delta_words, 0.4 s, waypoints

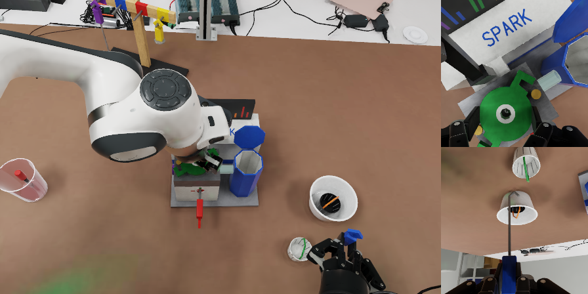R 284 604 139, 41 53 74, -87 -1 49, 20. L -14 679 342, 10 98 19, 87 1 -50, 68. Camera 848, 6 87 49, 100 -7 0

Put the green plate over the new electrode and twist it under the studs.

R right 2 up 2 away 1 cw 1 close 20 L right 4 down 11 away 1 tipaway 0 close 40
